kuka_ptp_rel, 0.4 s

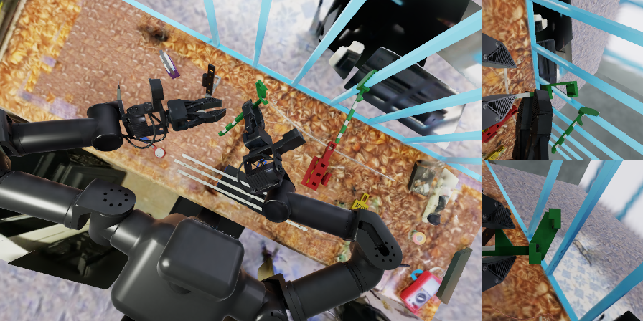R joints 85 -143 -72 -139 -136 -47 -48, 450 83 240, 66 54 -52, -1 -69 -72, 34. L joints -36 107 -62 -147 104 -11 -3, 394 166 242, 67 -68 -31, -50 -72 49, 34. Camera 295 32 996, -1 -1 -100, 52 -86 0

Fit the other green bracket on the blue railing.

R: PTP_REL {A1 1.14, A2 -1.09, A3 -0.81, A4 1.16, A5 -0.23, A6 -1.66, A7 0.29}
R: GRIP(0.0)
L: PTP_REL {A1 0.58, A2 -1.46, A3 -1.43, A4 -0.06, A5 -0.72, A6 -2.37, A7 0.20}
